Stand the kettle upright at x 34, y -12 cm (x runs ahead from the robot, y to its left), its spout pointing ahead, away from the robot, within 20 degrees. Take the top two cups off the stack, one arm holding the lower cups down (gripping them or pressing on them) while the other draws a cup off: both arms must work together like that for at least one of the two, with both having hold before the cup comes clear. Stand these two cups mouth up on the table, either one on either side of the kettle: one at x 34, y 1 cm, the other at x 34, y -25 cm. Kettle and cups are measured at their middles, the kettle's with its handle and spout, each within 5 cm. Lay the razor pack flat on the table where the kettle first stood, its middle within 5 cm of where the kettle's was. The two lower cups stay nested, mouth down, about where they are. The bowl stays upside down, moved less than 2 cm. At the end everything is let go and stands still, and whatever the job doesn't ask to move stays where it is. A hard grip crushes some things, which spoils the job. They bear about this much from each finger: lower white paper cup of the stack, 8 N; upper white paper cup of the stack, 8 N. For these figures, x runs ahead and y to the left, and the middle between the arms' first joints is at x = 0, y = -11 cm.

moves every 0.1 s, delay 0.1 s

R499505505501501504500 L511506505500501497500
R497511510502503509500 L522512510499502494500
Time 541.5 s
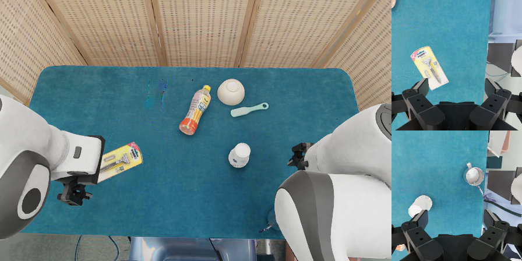C567 R556647278500600499499499400085e553563160 L433647281501600499499499400085e428563164

R496517515502504514500 L535519516498503490500
R495523518502505517500 L543526519497505488500
R494527520501505518500 L546531522496506487500
R494523515500503514500 L534525517496505490500
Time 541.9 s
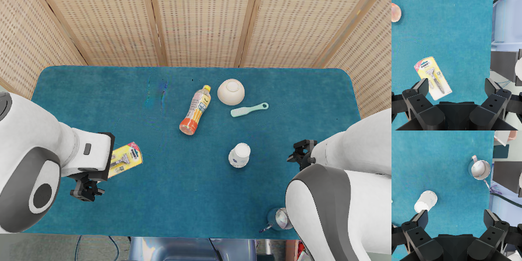C567 R556650282487599503493503400085e555562163 L442651285510600499496500400085e427561169

R493523516501503514500 L533524518496504490500
R491522517501503515500 L534522519497504489500
R491523519502504517500 L540522522497505487500
R493519514502502513500 L531518518497504490500
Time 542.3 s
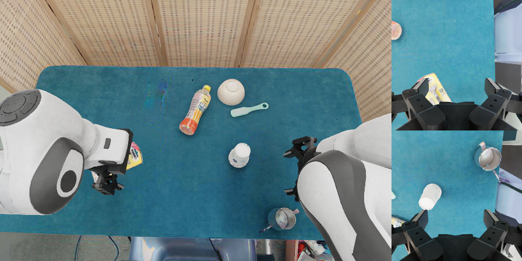C567 R555655287474596506489503401085e557560169 L452657289519598497492498400085e426558178

R494521515502503513500 L532520519497504490500
R493521516502503514500 L535521521497504489500
R491523518502504516500 L540524523497505487500
R494520514501503512500 L531520518497504490500
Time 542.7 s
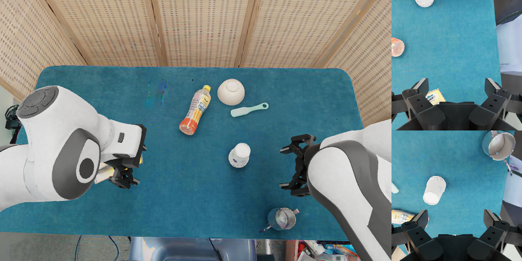C567 R553659291461592510485504401085e560558174 L462662293528596494489498401085e426556187

R495522515501503512500 L532522519497504490500
R494522517502503513500 L534523521497504489500
R493522521503504516500 L540524524497505488500
R496519517502503512500 L530520519498504491500
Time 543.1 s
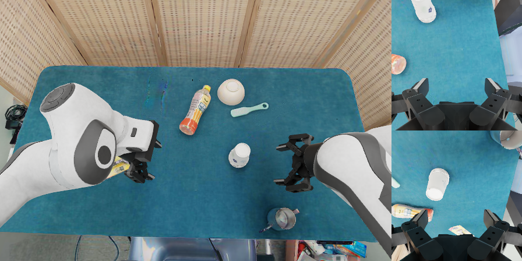C567 R552664294449585514480504402085e563557181 L471667297537593491485497401085e428555198

R498520518501503511500 L532522521498504491500
R497520520502504512500 L534523522498504490500
R496521524503504515500 L539525524498504488500
R498519519502503511500 L530521520498503491500
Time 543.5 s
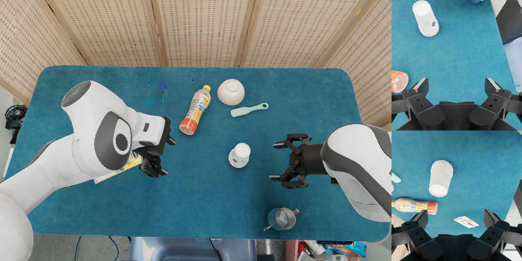C567 R550668298439577518476504403085e564556190 L480672301545589488481497402085e431555208

R499522519501503511500 L531524521498504491500
R496522520501503512500 L534525522498504490500
R493522521502503515500 L540526524498504488500
R495519517501502511500 L531522519498503491500
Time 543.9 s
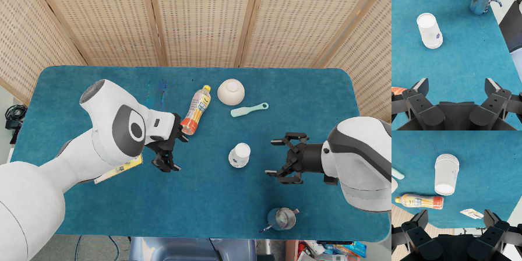C567 R549673303431569523471503404085e564555200 L489677306553584485478497403085e435557219

R495523517501502511500 L533523520498504491500
R492524518501502511500 L536523520498504490500
R489527520502503513500 L542524521498505488500
R492523516501502509500 L534520517498504491500
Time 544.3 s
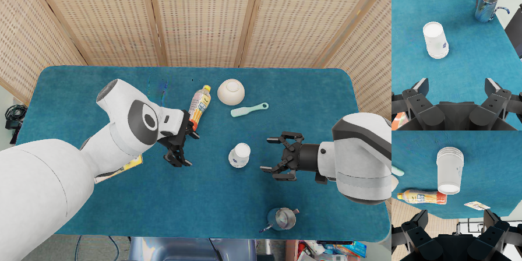C567 R547678307424559527467501406085e562557211 L498682310559579483475498403085e439561229

R490529515500500505500 L535523517497505490500
R486532515 L537524519497505489500
R480535517 L542525520497505487500
R483528513 L543531520498504487500
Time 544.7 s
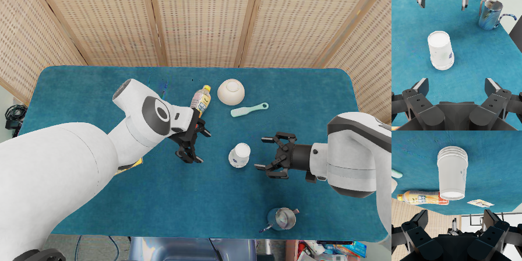C567 R544685310422556528466500406085e559559222 L508687314564574479471498404085e443566239

R488521509 L542536518498504488500
R494512507 L537537515498504489500
R498505506 L527529511498503491500
R499501505 L521525509498502493500
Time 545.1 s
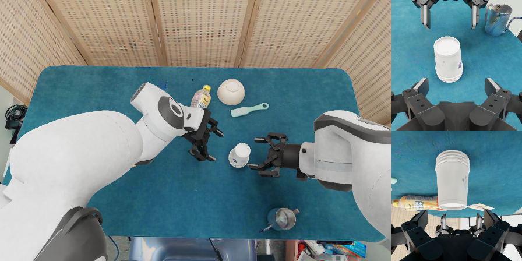C567 R542690311423558526467499406085e556561228 L518697317569568476467500406085e448573248

R498501504 L516521507499501495500
R499502503 L514518505499500496500
R500503502 L512517503500500496500
R500503501 L511516503500500497500
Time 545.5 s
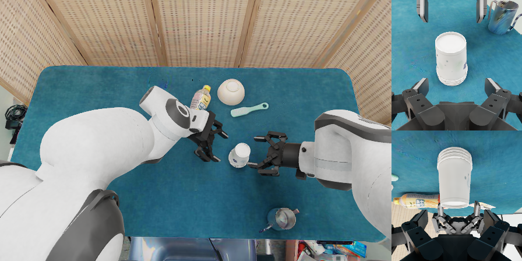C567 R541690312422556527467500406085e556561229 L522702317570566474466499406085e450577253

R501502500 L510516503
L509515504
L509515505
L509515505
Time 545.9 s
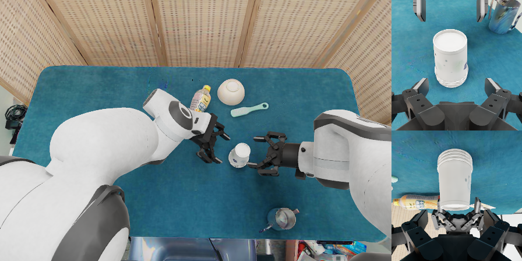C567 R541691312422556527467500406085e556562230 L523705317571565473466499406085e451579255

L508514504
L507512504
L506510504
L505508505
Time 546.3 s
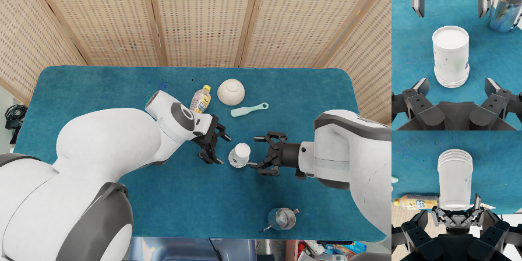C567 R542691312422556527467500406085e556562230 L524707317571565473466499406085e451581256

L505506505
L505506505
L504506503
L503505502
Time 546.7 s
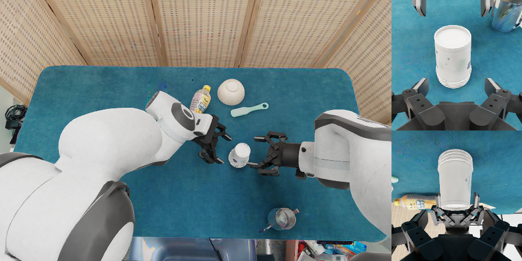C567 R542691312422556527467500406085e556562230 L525707318572565474466500406085e451581256

L501503501
hold
hold
L500498500
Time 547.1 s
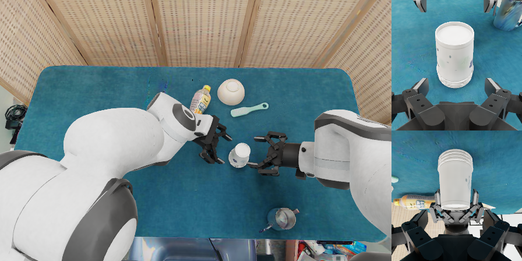C567 R542691312422556527467500406085e556562230 L526709318572564474466500406085e452582257

L499498500
L499498499
L499498499
L499498499
L499498499
L499498499
L499498499
L499498499
L499498499
L499498499
L499498499
L499499499
L499499499
L499500498
L499500498
L499500498
L499500498
R497503502 L502504497
R493506503 L505508497
R488511505 L511515496
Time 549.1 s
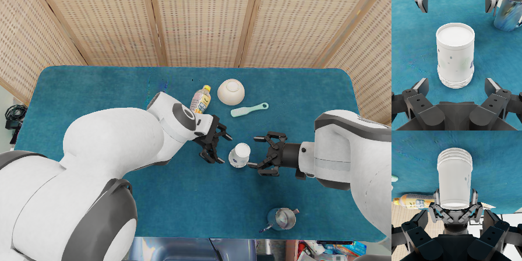C567 R541690312422556527467500405085e556562229 L526708318572564474466500406085e452583257

R484515507 L516520496
R482520509 L520523497
R481525511 L521525497
R484529511 L520523499
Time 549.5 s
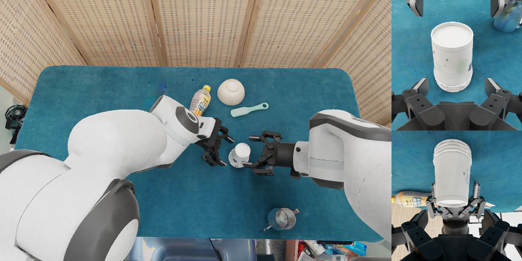C567 R536691313420554527468500405085e555562230 L529711315572564474467499406085e453583258

R486530511 L519519502
R490528512 L517515505
R494523513 L514512507
R496521514 L513511507
